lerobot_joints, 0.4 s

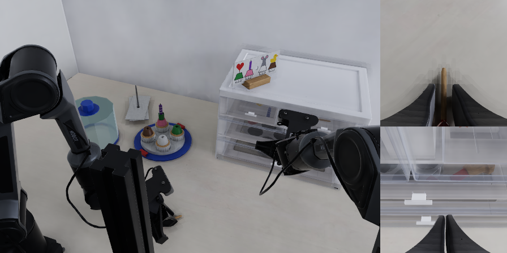R joints 21 105 -52 78 -20 -59, 427 -153 118, 76 2 -64, 2 -100 0, 0. L joints -51 107 -17 -2 -34 1, 208 78 13, 44 -44 -78, -71 -70 0, 15. Camera -199 -140 657, 72 30 -62, 38 -93 0
{"right_j1.pos": 21.1, "right_j2.pos": 104.6, "right_j3.pos": -51.6, "right_j4.pos": 78.2, "right_j5.pos": -19.9, "right_j6.pos": -59.0, "right_grip.pos": 0, "left_j1.pos": -50.9, "left_j2.pos": 106.7, "left_j3.pos": -16.9, "left_j4.pos": -2.1, "left_j5.pos": -33.7, "left_j6.pos": 0.7, "left_grip.pos": 15}

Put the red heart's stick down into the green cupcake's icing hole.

{"right_j1.pos": 21.1, "right_j2.pos": 104.6, "right_j3.pos": -51.6, "right_j4.pos": 78.2, "right_j5.pos": -19.9, "right_j6.pos": -59.0, "right_grip.pos": 0, "left_j1.pos": -50.8, "left_j2.pos": 102.4, "left_j3.pos": -17.0, "left_j4.pos": -2.3, "left_j5.pos": -29.2, "left_j6.pos": 1.1, "left_grip.pos": 0}
